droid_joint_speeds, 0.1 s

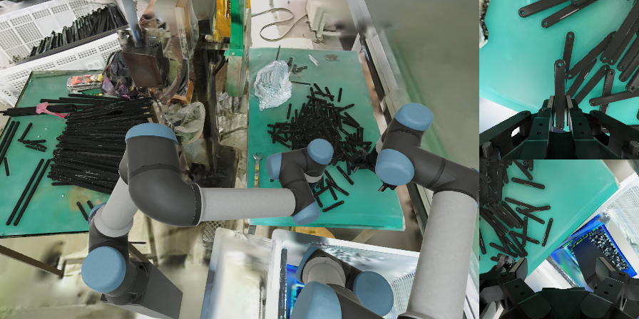R joints -205 -118 117 -88 -91 17, 318 -386 313, -3 -1 -100, -66 -75 2, 85. L joints -251 -57 83 -115 -90 -99, 347 -215 119, -1 1 -100, 47 -88 -2, 13. Camera -148 -15 1101, 54 4 -84, 9 -100 1

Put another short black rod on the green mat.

[0.00, 0.00, 0.00, 0.00, 0.00, 0.00, 0.00, 0.00, 0.00, 0.00, 0.00, 0.00, 0.00, 1.00]
